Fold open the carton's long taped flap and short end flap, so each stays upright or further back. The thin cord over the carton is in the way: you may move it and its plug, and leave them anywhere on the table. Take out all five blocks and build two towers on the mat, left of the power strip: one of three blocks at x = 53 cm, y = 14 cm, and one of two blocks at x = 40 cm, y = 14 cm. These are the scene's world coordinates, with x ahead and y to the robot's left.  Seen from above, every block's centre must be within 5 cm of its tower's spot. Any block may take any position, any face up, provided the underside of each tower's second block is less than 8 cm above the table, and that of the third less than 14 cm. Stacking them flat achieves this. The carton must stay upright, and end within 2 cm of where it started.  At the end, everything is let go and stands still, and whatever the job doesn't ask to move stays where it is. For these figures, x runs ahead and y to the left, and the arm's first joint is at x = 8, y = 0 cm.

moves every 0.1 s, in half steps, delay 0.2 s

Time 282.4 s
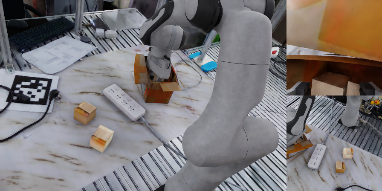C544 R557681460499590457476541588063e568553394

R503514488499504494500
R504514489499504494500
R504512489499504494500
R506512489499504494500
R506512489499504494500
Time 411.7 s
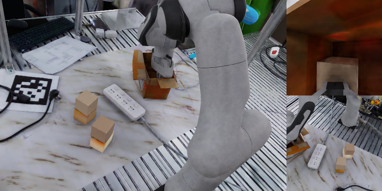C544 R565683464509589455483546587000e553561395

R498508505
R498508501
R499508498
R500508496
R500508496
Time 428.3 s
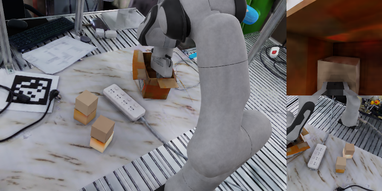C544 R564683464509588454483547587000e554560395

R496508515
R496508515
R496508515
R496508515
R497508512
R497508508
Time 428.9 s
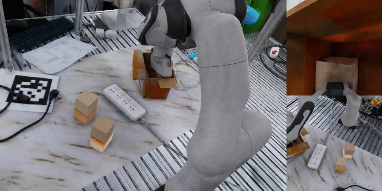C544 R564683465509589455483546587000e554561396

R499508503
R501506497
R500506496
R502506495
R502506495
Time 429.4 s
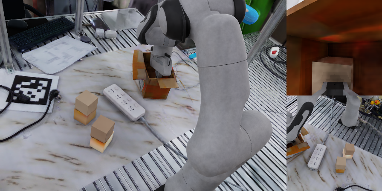C544 R563683467509589456483545587000e554562396

R502506495
R502506495
R502506495
R502506495
R502506495
R502504495497502499540
R502504495497502499540
R501504493497500499540
R503506488495500498534
R504508485495500498518
R504508485495500498510
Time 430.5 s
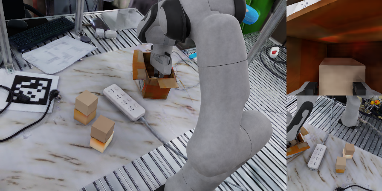C544 R563682468508589456483545588053e554561396

R503508483
R503508483
R503508483
R503508483
R504508485
R504508485
R503508483
R503508483
R503508483
R503508483
R504508485
R504506480495500498500
R505506478492500497500
R506506475490500498500
R507506472489500496500
R506506471488500497500
R507506468488500497500
R509506467487500495500
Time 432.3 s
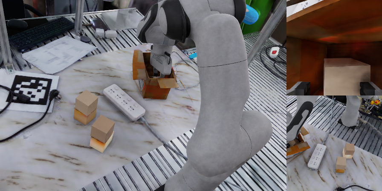C544 R563682468508589456483545588063e554562396

R508508465487500495500
R508508465485500496500
R510508465485500496500
R510508465484500494500
R510508465486498493500
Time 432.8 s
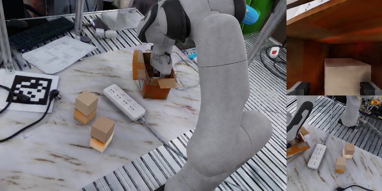C544 R563682467508588453483547586063e554562397

R510510465486498493500
R512510464486498493500
R513510465486498493500
R512510468487498495500
R513510470489498494500
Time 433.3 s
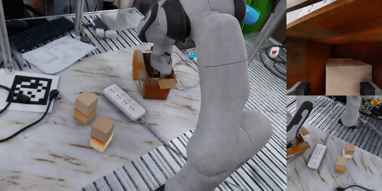C544 R563682465508587451484549585063e554562397

R511512471489498494500
R512512473490498493500
R512512473490498493500
R512512473490498493500
R512512473490498493500
R512512473490498493500
R512512473490498493500
R512512473490498493500
R512512473490498493500
R512512473490498493500
R511510475490498493494
R510510478490498493494
R509508481490498493500
R508506483490498493500
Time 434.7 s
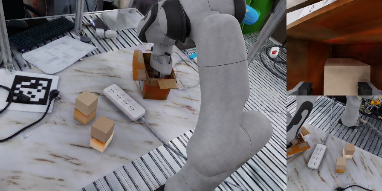C544 R563682465508586450484550585053e554562397

R507504486491496495500
R506504489491496495500
R505504491493496494500
R504502494493496494500
R504502494493496494500
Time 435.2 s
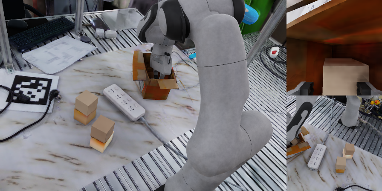C544 R563682465508586449484551584055e554563397

R504500494493498494500
R504498494493498494500
R504494494493498494500
R504492494494498496500
R507486497494498496500
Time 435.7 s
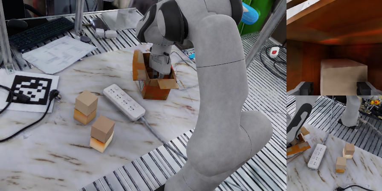C544 R562684466509586449484552584055e554564398

R506480499
R506480499
R506480499
R506482499
R506482499
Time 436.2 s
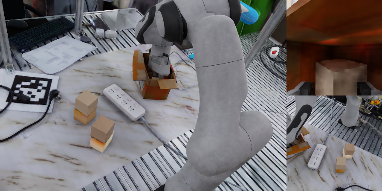C544 R562684465509585448484553583055e554565399

R507484501
R504488500
R504490498
R501492497
R501494497
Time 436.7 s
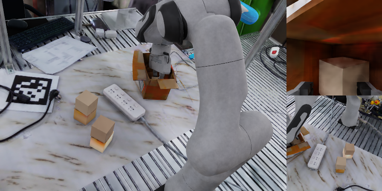C544 R563683466511584447484554582055e554565399

R500494496
R498494496
R498494496
R498494496
R498494496
R500496496
R500498496
R500500496
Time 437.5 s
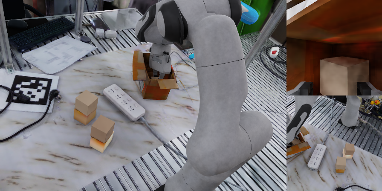C544 R563682466511584447484554582055e554565399

R500500496
R500500496
R500500496
hold
hold
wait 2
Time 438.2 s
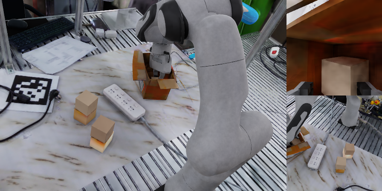C544 R563682465510584446484555582055e554564398

hold
hold
hold
hold
hold
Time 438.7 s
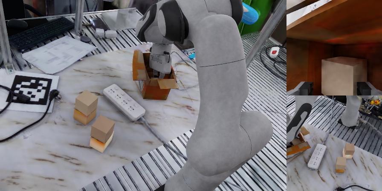C544 R563682465510584446484555582055e554564398

hold
hold
hold
hold
hold
hold
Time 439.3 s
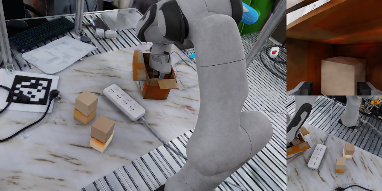C544 R563682465510584447484554582055e554564398

hold
hold
hold
hold
R501502497
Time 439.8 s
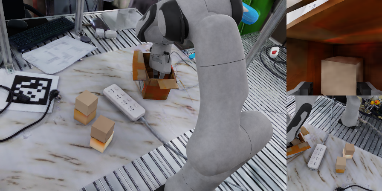C544 R563682465510584447484554582055e554564398

R502502495
R503502492
R503502492
R502502490
R502500490
R501500488
R501498488
R501498488
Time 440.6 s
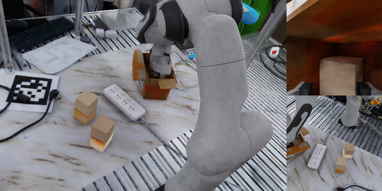C544 R563683464511584447484554582056e554564398

R501496488498500501500
R503496488
R503498488
R503498488
R501498488
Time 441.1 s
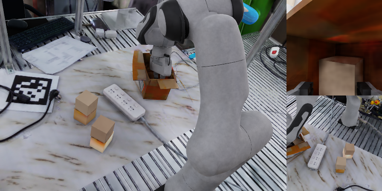C544 R564683462511584446484555582056e554563398

R502498490
R502498490
R501496493
R501496493
R500496496
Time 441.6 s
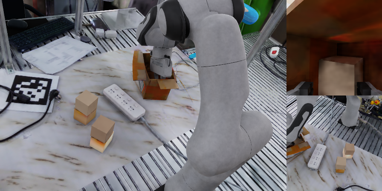C544 R564684461511583446485555582056e554563397

R500496496
R500496496
R500496496
R501496497
hold
hold
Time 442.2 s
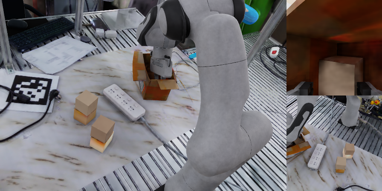C544 R564683460510583446485555582056e554562397

hold
hold
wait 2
R501494502498500501494
R501488502498500501494
R501482502498500501495
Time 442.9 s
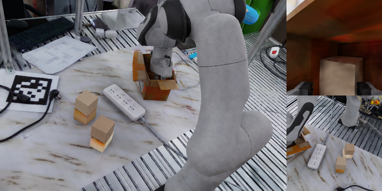C544 R564683460510583446485555582054e554561397

R501478502497500499506
R499474503500500500500
R498472505503500501500
R498470510507500501500
R499472512510500502500
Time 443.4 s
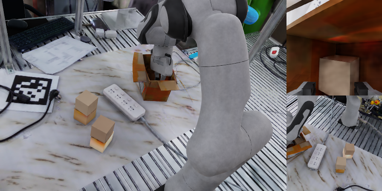C544 R564680461510584447484554583049e555560396

R499474516513500500500
R499476516514502502500
R501484511509502500500
R502490504
R503496501
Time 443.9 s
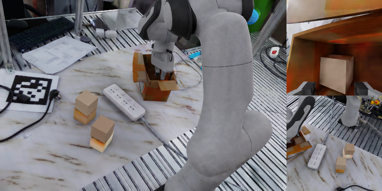C544 R563676464509588453482548586049e556557393

hold
hold
hold
hold
hold
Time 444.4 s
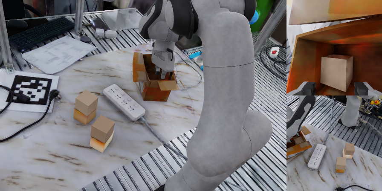C544 R563675464509588454482547586049e556556393

hold
hold
hold
R501510482502500499460
R503516468500500500460
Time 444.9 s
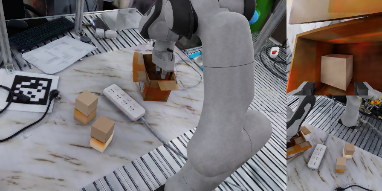C544 R563675464509588454483547587049e556556392

R502518462500500500465
R500518462501500502487
R499516470
R499508478
R496508486
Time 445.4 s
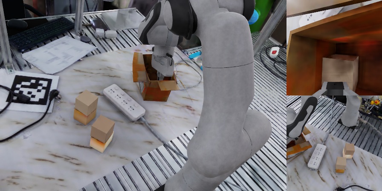C544 R564680459511588454483547587000e555556392

R495508494
R493506499
R492508502
R490512502
R490516502
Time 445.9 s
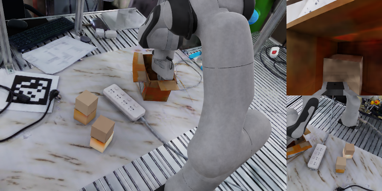C544 R565681458511588455483547587000e555555392

R492518502
R492520502
R493520503
R493520503
R494518505
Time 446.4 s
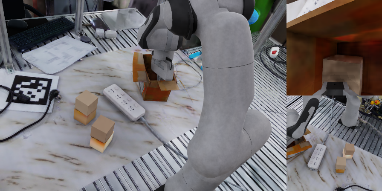C544 R565682458511589455483546587000e555555392

R494518505
R494516505
R494516505
R494516505
R496512506
R499506507
R499506507
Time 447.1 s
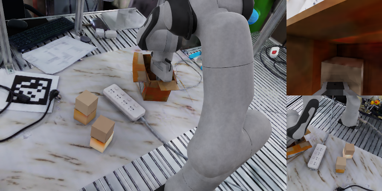C544 R564683457510589455484546587000e555556392

R499506507
R499506507
R499506507
R499506507
R499506507
R499506507
R499506507
R499506507
R498506510
R498506514
R497506517
R496506520
R497508521
R495508522
R495508522
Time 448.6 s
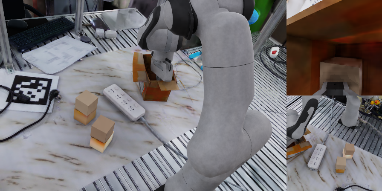C544 R564683458509589455484546588000e555556393

R495508522
R495508518
R498508514
R498508510
R497508508
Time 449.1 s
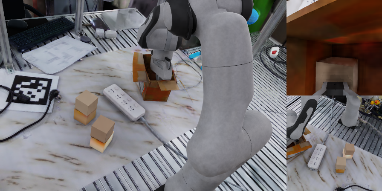C544 R563683460509589456484545588000e555557393

R499508507
R499508507
R499508507
R498508505
R499508503
R500508500
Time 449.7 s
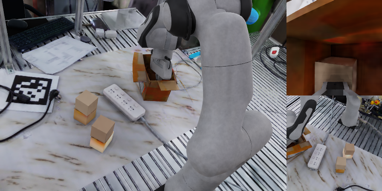C544 R563683461509589455484546587000e555558394

R499508498
R499508498
R499508498
R499508498
R499508498
R500508496
R500506496498498501540
R500504496498498501540
R500500500500500500540
R500500500500500500531
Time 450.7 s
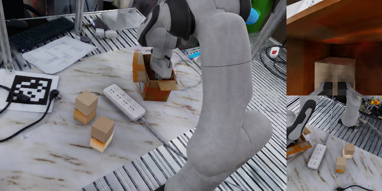C544 R563682463509589455484546587028e555558394

R501502497500500500515
R500502496500500500508
R502500495
R501500493
R501500493
